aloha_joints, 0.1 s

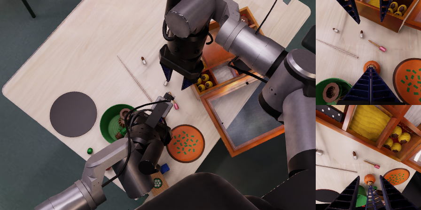R joints -54 -46 35 -63 -75 91 -5, 402 -246 81, -13 17 -98, -91 -40 5, 44. L joints -60 19 -79 -90 22 48 54, 359 -158 45, 39 -55 -74, -88 -45 -13, 3. Camera 136 -16 1105, 23 -14 -96, -54 -84 0
[-1.053, 0.333, -1.378, -1.568, 0.379, 0.842, 0.947, 0.03, -0.947, -0.796, 0.615, -1.108, -1.308, 1.596, -0.084, 0.43]

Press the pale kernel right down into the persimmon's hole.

[-1.050, 0.331, -1.380, -1.565, 0.377, 0.839, 0.948, 0.03, -0.947, -0.796, 0.615, -1.108, -1.308, 1.596, -0.084, 0.42]
